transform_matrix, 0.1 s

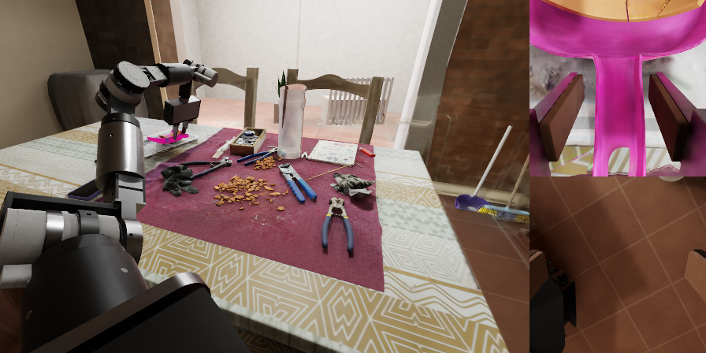R 333 -530 157, 29 4 -96, 1 -100 -4, 74. L 488 1064 42, -11 36 -93, 96 29 0, 37. Base. Head 50 28. Camera 105 38 387, 57 68 -46, 77 -64 0
right matrix: 0.958 0.005 0.287 0.333 -0.006 -0.999 0.040 -0.530 0.287 -0.041 -0.957 0.157; gripper: 0.074
left matrix: -0.271 0.957 -0.107 0.488 0.887 0.291 0.358 1.064 0.374 0.002 -0.927 0.042; gripper: 0.037
base: 0.000 0.000 0.000
head: 0.874 0.486

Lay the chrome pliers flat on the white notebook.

right matrix: 0.958 0.005 0.287 0.333 -0.006 -0.999 0.040 -0.530 0.287 -0.040 -0.957 0.156
left matrix: -0.271 0.957 -0.107 0.490 0.887 0.292 0.358 1.059 0.374 0.002 -0.927 0.051
head: 0.871 0.487
